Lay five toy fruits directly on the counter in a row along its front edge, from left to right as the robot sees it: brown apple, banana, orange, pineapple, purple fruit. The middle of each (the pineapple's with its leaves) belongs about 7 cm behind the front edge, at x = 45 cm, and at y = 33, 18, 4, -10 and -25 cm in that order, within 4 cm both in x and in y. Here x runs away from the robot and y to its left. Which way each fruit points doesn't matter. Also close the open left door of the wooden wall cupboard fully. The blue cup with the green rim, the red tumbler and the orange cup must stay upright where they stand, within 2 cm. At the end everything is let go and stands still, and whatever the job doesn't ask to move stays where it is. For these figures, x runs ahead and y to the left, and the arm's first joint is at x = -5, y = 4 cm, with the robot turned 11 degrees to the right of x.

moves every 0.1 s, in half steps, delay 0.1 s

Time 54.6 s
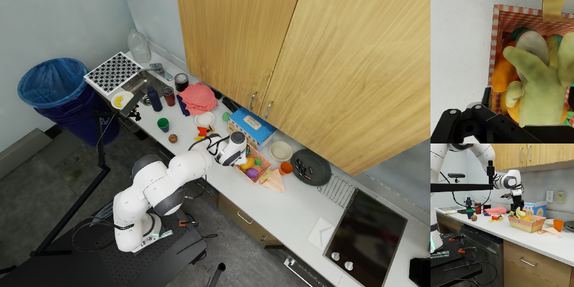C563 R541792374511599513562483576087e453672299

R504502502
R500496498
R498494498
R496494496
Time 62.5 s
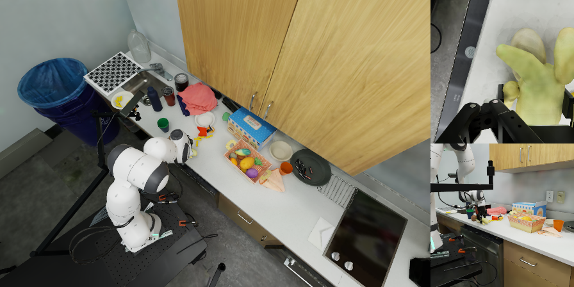C563 R460815395506598516534483593061e436667312

R498492494500498500527
R497492492498498500522
R493466486498498500509
R491440481
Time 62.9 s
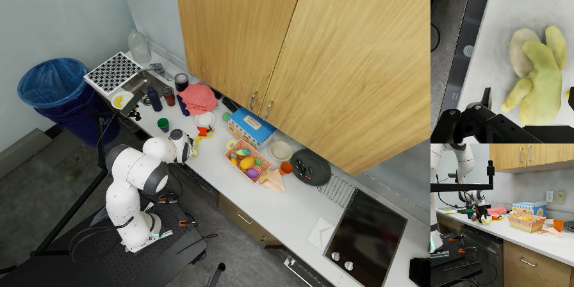C563 R460814395507598517533482593088e434666310

R496418474496494500487
R506406468494488498487
R536424460494480496487
R559446454494472494500
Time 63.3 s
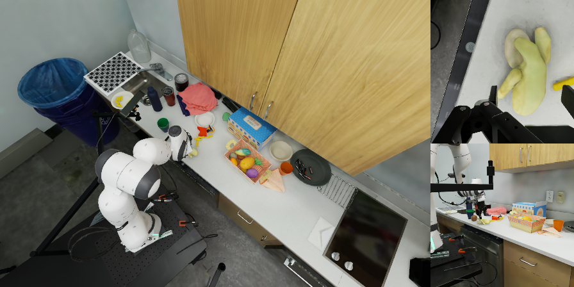C563 R460803395507598517529482594075e429662305

R577468453494468494500
R581480457492468497500
R582484463492468499500
R580480471494466498500
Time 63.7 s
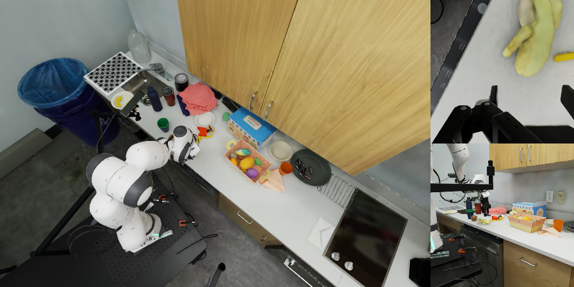C563 R472797388510598515512484598074e426659299

R583476479494466498500
R583472481494466498500
R583472481494466500500
R585472481496466500500
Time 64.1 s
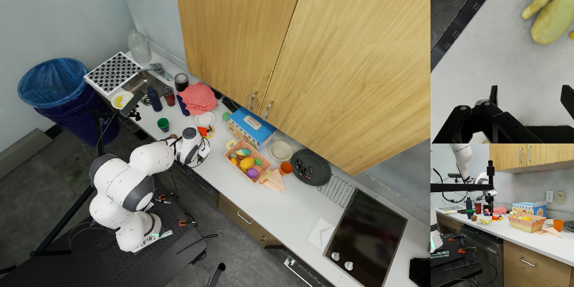C563 R483795384511598514495486599074e427659297

R585474481496466500500
R587476478496466500500
R587478480496466500500
R587480482496466500500
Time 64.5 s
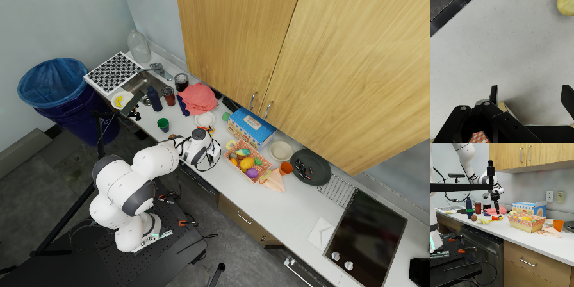C563 R498789379513598513474491596074e429659295

R589484484496466502500
R589486486496466502500
R591490488496464504500
R592496490498466504500
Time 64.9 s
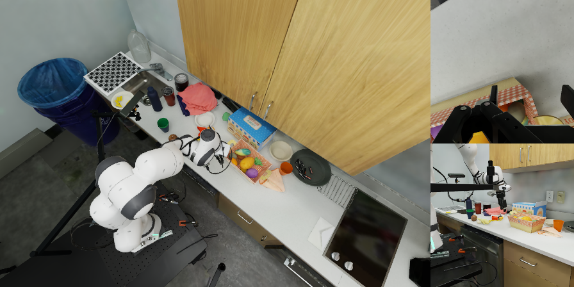C563 R511784374515598511457496590074e431659293

R570506498500474506500
R564508500500478506500
R558510500500478506500
R556508500498480506500
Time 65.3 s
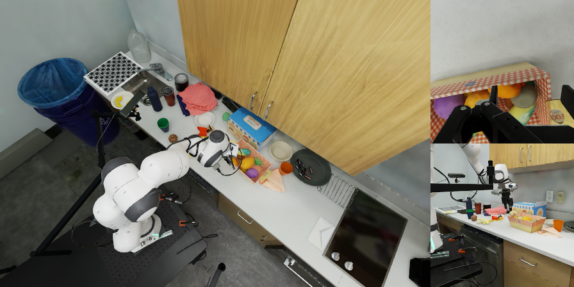C563 R520781371515598512445499584074e435660292

R550508501500484506500
R546516503500484506500
R542522505500484506500
R539526508498484506500
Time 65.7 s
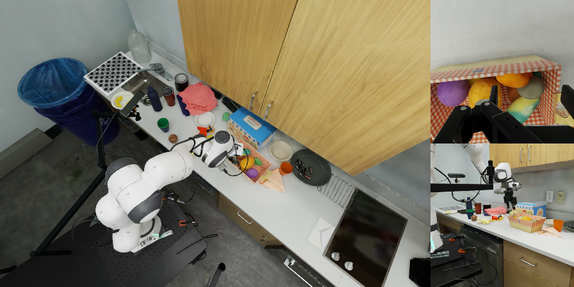C563 R526780369515598512439500579074e437661292

R539526508498486504500
R537526508498488504500
R537526508500488504500
R536526506500488506500
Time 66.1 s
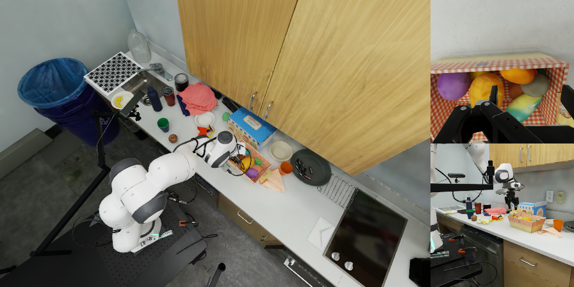C563 R529781369515598512434502575074e440662292

R532524506500490506500
R526524506500492506500e537520508
R522522507500496506500e533518508
R516522507500496506500
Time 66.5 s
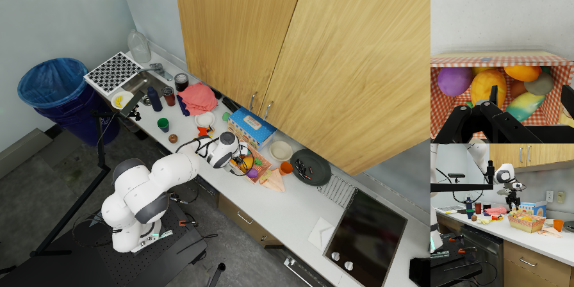C563 R531781369515598512431502573074e442663292

R513520511500498506500
R511520513502498506500
R509518511502498506500
R507516510502498506500
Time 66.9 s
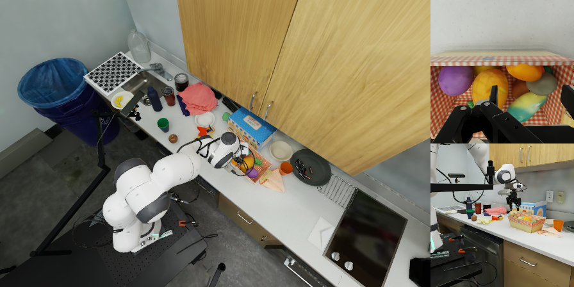C563 R533782369515598512430502572074e443664292

R504510506
R500502504
R496496502
R494494500
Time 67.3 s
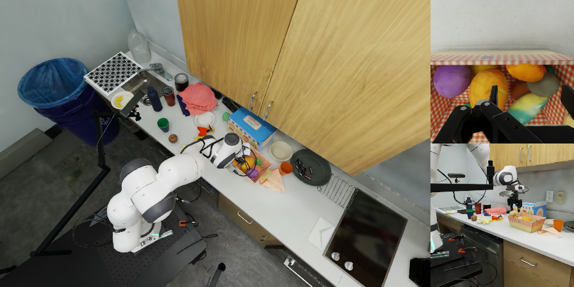C563 R534785370512598512430500571074e446666293

R494494498
R496494496
R496494494
R498494494
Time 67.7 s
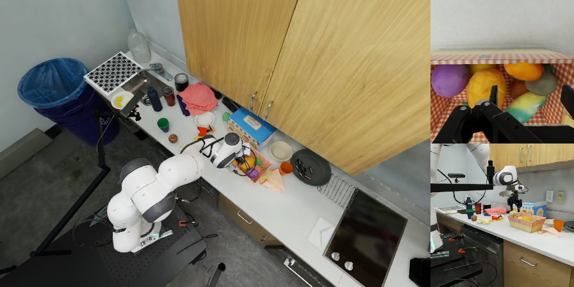C563 R534785371512598513430499571074e446666293

R498494494
R498494494
R498494494
R498496494
R496498494
R496500494
R496502496
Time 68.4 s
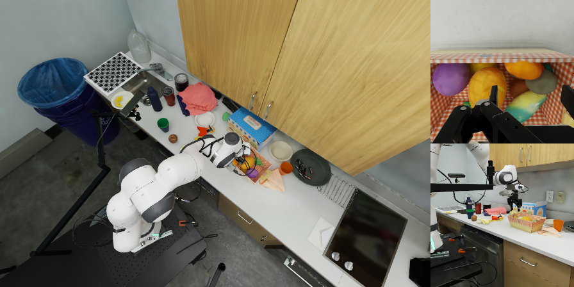C563 R534784371512598513430500571074e446665293

R496502496
R498502496
hold
hold
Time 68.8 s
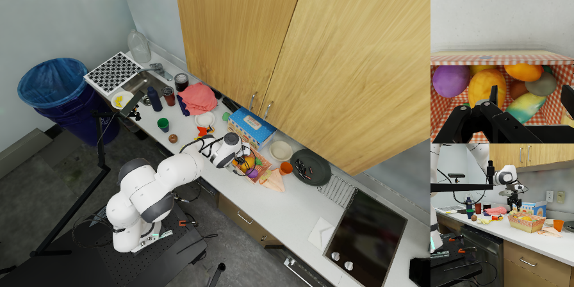C563 R533784370512598512430500571074e446665293

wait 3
R507524510
R511548519
R511548519
R514564525
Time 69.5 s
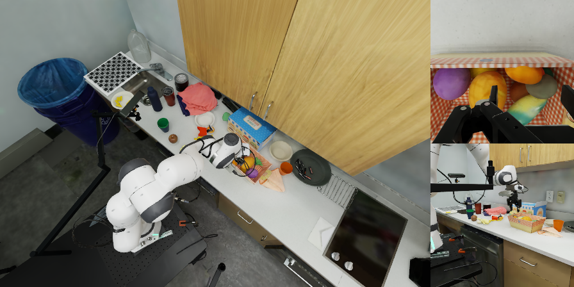C563 R533785370512599512430499571074e446665293

R518570527
R518572527
R518560525
R517554523
